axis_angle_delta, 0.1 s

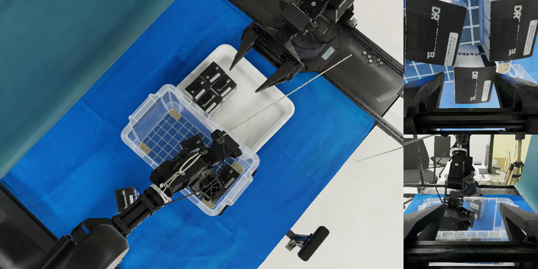R 5 -174 305, 2 100 2, 100 -2 3, 70. L -54 53 45, -11 2 -99, -99 7 12, 64. Camera -134 134 1230, 13 -15 -98, -75 -66 0

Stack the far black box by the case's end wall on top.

right position: 0.0 0.0 0.0
left position: -0.2 0.1 0.0; rotation: 0.87 0.50 0.05 0.1; gripper: 5.9
